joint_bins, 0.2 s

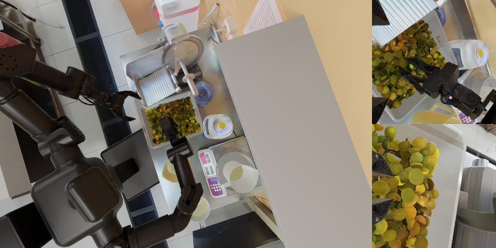R joints 103 -167 -67 -85 -62 24 10, 363 151 102, 0 58 -81, 100 1 0, 35. L joints -1 135 -53 -149 72 -21 3, 282 250 316, 48 -48 -73, -70 -71 0, 103. Camera 438 12 1362, 2 5 -100, 87 -49 0

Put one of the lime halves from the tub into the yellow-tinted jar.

130 127 127 130 130 128 129 89 128 128 128 128 128 128 128 255
